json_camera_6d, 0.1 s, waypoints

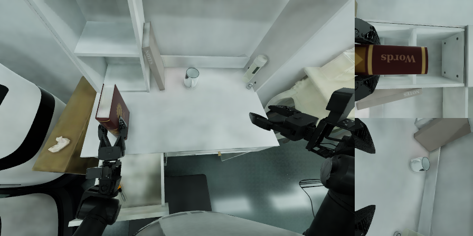R 315 -34 491, -35 -43 83, 93 -28 24, 92. L -265 1 519, -5 -98 19, 99 -3 11, 46. Camera 621, 8 -45 -89
{"right": {"position": [0.315, -0.034, 0.491], "rotation": [-0.131, -0.856, -0.499, 0.928, -0.284, 0.243], "gripper": 0.092}, "left": {"position": [-0.265, 0.001, 0.519], "rotation": [0.105, -0.193, -0.976, 0.993, -0.032, 0.113], "gripper": 0.046}}

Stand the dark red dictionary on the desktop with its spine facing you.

{"right": {"position": [0.315, -0.034, 0.491], "rotation": [-0.131, -0.856, -0.500, 0.928, -0.284, 0.243], "gripper": 0.092}, "left": {"position": [-0.264, -0.004, 0.513], "rotation": [0.103, -0.172, -0.980, 0.993, -0.035, 0.111], "gripper": 0.000}}
